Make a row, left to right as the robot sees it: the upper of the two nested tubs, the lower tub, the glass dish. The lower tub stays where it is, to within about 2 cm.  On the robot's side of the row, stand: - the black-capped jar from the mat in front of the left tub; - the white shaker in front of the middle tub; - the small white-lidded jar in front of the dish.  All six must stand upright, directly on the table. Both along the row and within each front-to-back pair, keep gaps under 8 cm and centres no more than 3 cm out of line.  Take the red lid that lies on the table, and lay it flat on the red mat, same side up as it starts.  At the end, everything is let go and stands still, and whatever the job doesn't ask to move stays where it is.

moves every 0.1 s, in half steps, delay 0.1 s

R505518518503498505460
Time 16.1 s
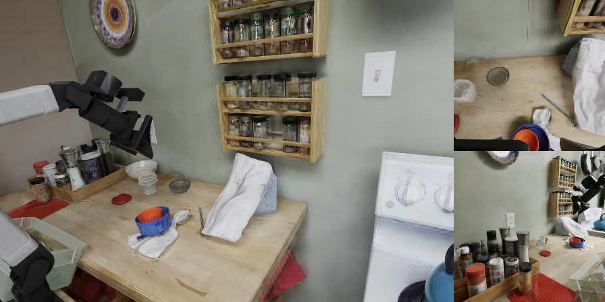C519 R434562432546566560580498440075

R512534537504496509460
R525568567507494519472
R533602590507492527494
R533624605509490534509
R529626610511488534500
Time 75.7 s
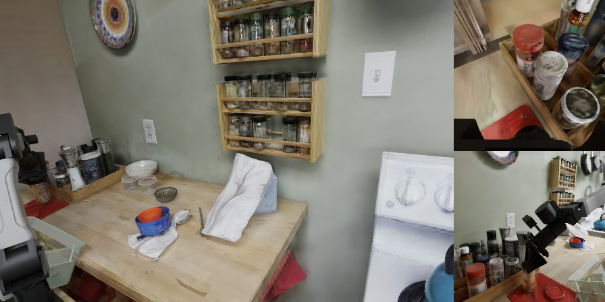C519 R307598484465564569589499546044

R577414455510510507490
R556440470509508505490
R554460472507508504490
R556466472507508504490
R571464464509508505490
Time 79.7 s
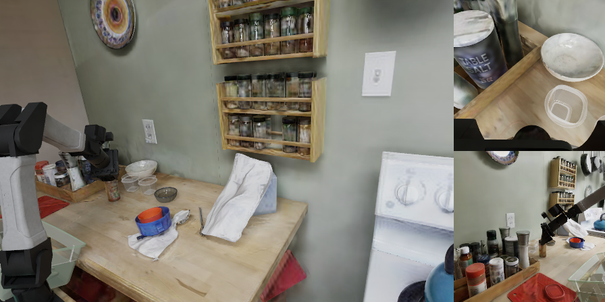C519 R377603486482561577598501522044

R500498508
R499498504
hold
hold
hold
R500498500502500501525
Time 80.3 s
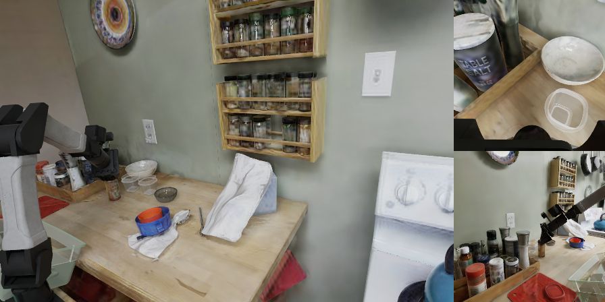C519 R377603487482560578597500522044

R500498500502500501525
R500498500500500500519
R502504494
R500508492
R502508492
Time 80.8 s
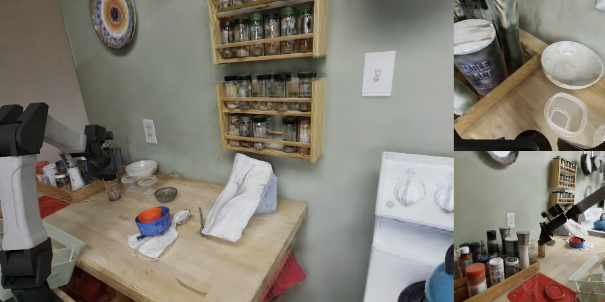C519 R377602488482558579597500523068

R500508492
R503486482
R506464473
R507430460
R509396455504500501500
R471380450516498502500
R434384448522496504500
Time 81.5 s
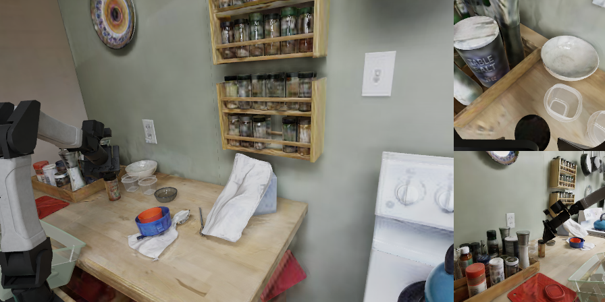C519 R378593481482560578598500522068

R386422463524494505500
R352468479521494508500
R345500504521496508500
R353508519522502510500
R362502538528506512500
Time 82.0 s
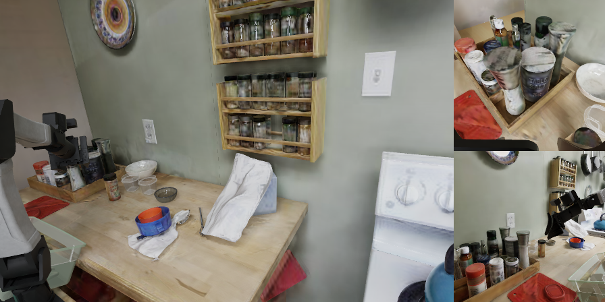C519 R348585475471549582594499534068

R363498544532508513500
R362496548532508513500
R361490550534506514500
R365478566535506516500
R367464579536506519500
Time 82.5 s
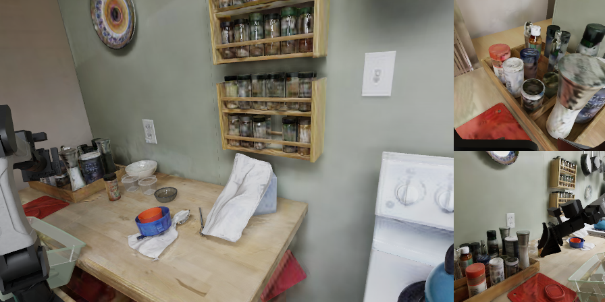C519 R317594481467538586593496537068

R399458594532508519500
R428460598526508518500
R463464585519508514500
R486472573514508510500
R497478547509506507500
